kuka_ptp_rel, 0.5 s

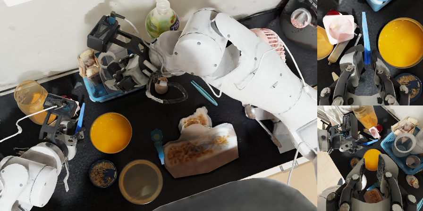R joints -19 -64 43 -93 -11 10 76, 491 10 223, 26 68 -69, 73 -60 -32, 23. L joints 31 -37 -21 -111 23 17 -45, 468 135 43, 52 -38 -77, -58 -81 0, 11. Camera 178 15 896, 31 -11 -94, -34 -94 0

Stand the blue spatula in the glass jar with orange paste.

R: PTP_REL {A1 10.58, A2 -13.76, A3 -7.33, A4 22.03, A5 5.69, A6 -5.71, A7 1.23}
R: GRIP(22.4)
L: PTP_REL {A1 9.37, A2 8.60, A3 -1.25, A4 -5.17, A5 1.62, A6 0.15, A7 19.88}
L: GRIP(5.1)
